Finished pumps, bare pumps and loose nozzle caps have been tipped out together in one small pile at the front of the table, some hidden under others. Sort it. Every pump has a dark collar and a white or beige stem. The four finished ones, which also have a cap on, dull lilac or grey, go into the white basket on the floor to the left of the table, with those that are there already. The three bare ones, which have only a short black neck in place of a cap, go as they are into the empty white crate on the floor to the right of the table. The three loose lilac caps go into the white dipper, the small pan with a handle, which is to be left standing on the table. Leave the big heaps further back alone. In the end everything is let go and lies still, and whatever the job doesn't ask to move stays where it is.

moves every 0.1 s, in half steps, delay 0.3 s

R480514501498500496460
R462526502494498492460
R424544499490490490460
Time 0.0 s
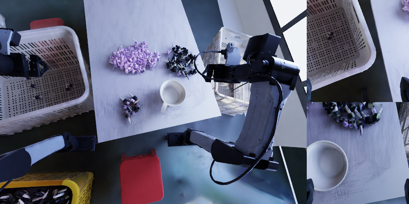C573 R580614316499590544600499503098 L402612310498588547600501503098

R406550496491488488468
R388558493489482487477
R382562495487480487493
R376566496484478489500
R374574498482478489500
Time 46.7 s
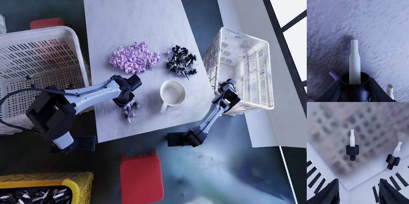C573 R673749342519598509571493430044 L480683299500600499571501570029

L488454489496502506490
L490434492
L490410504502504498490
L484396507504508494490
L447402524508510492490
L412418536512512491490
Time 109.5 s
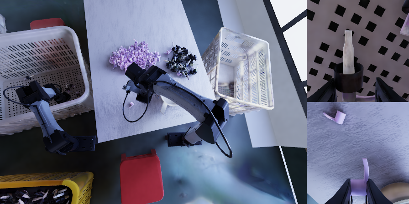C573 R507659300497600504530497595018 L345784327489598514568497573044

R603476531504490510490 L493374516506500504500
R609476531504488510490 L493356516506500502500
R612486537505488512490 L498340510504500502500
R612494541505490512490 L502332504500498500500
R598526538508492510490 L512330495498498496500
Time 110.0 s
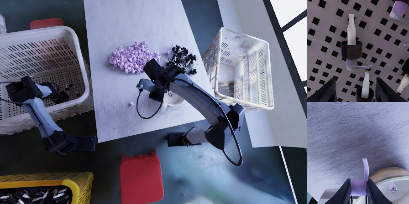C573 R523658303494600503528499596018 L348770323492599511568498573044

R582550538508494510490 L521332487494498494500
R555568526506496506490 L527336481492500492500
R533568523506496506490 L531340477492500492500
R515562521506498504490 L533340475490500490500
R511558517 L535340474490500490500
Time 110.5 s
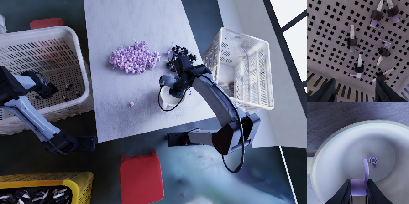C573 R546662310489599504531499595018 L346735326489598514568497574044

R509552512500500504490 L535340474488498489500
R508548510 L535338476490498490500
R506540506498502502490 L531332481490498490500
R506536498496502502490 L531330479492498490500
R504524498 L531330483494498492500
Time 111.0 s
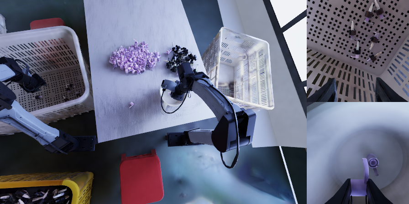C573 R550673310487599505529498596018 L348701324491599512568497574044

R504516500 L537332482496496494500
R502510502 L565354483500496494500
R502508500 L591376482504496496500
R502510498 L609422477502496496500
R504510498494502500490 L609458479504496496500
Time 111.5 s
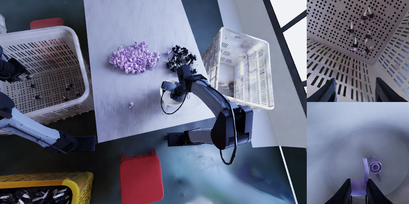C573 R551678310487599505529499596018 L350666325490598514567497574044

R502508498 L591492474500498496500
L573508475496498496500
L541506486
L518502493
L504500496
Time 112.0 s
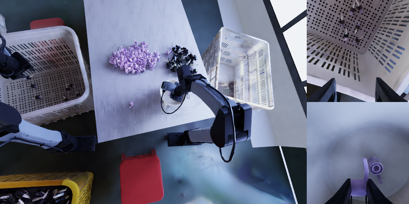C573 R551679310487599504530500595018 L369652322491598516569494573044

L502500494
L502500494
L502500494
hold
hold
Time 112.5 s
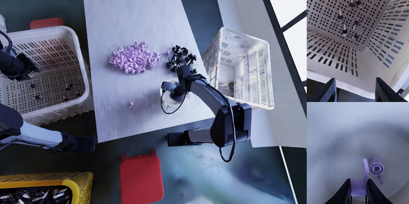C573 R551679310487599503530501595018 L373652321491598515568495573044

R500498504
hold
hold
hold
hold
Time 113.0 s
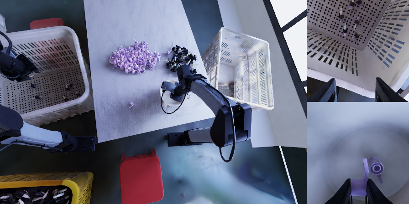C573 R551679310487599503530501595018 L373652320491598515567495574044

R500500500500500500516
R500500500500500500516
R500500500500500500512
hold
hold
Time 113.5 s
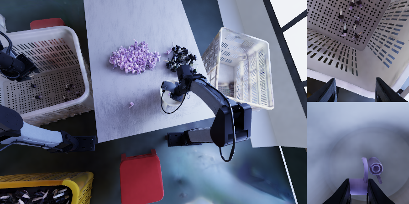C573 R551679310487599503530501595026 L373652321491598515567495574044

hold
R501482488494506500500
R501466478490510498500
R495440474488524497500
R491420474486534495500
R469400475488560493500
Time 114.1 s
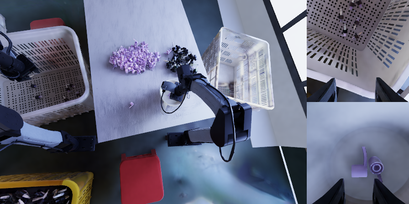C573 R551678310487599502531502595032 L373652321491598516567494574044

R449392476490582492500
R427414473490602492500
R419436474490614492500
R415468476488620491500
R413490480488622491500
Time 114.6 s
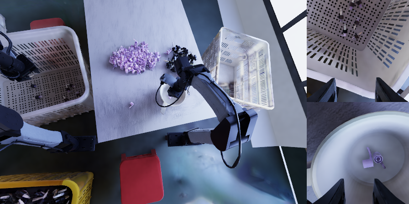C573 R543662309488599501555506583032 L373652321491598516567494574044

R413510482488622489500
R413516482490620490500
R413518486494620490500
R412520488496620490500
R410526490499618488500
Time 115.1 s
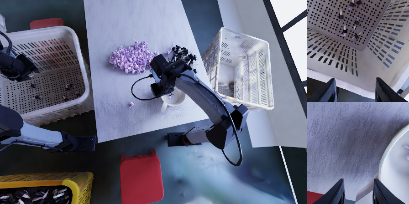C573 R522656304492600499594508534032 L373652321491598516567494574044

R410532490501618488500
R414536490501608486500
R420540490503600486500
R434536495505576488500
R450534496507554488500
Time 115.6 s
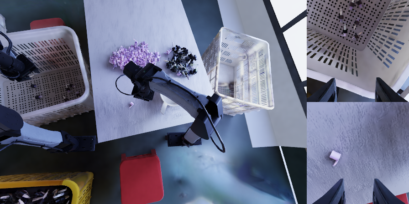C573 R502662299497600496595502470032 L373652321491598516567494574044

R476520503508534490500
R492510508508520492500
R504502510508512494500
R505502512508506494500
R507502512508504494500
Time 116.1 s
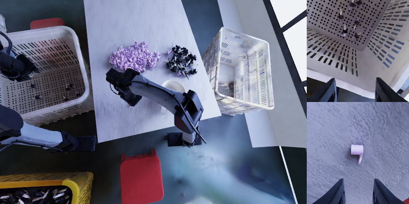C573 R489668296500600494578496437032 L373652321491598516567494574044

R508502510508502494500
R506502508506502496500
R504502506504500496500
R502502502
hold
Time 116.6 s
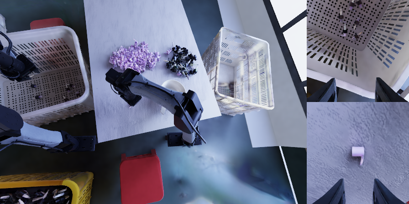C573 R489668297501600496575496434032 L373652321491598516567494574044

hold
hold
hold
hold
hold
